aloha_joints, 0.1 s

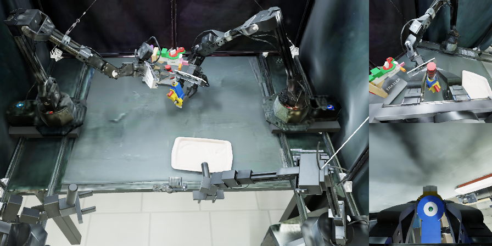R joints -31 28 15 60 64 69, 70 -24 66, -67 40 -63, -64 -74 20, 39. L joints -3 -4 46 -45 -34 31, 61 20 208, 33 -91 -26, -94 -35 4, 18. Camera -883 -16 1017, 65 -2 -76, -2 -100 0
[-0.056, -0.067, 0.798, -0.777, -0.598, 0.549, 0.31, -0.549, 0.487, 0.254, 1.045, 1.119, 1.208, 0.64]

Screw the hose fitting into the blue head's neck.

[-0.054, -0.049, 0.801, -0.756, -0.613, 0.523, 0.00, -0.549, 0.487, 0.254, 1.045, 1.119, 1.208, 0.00]
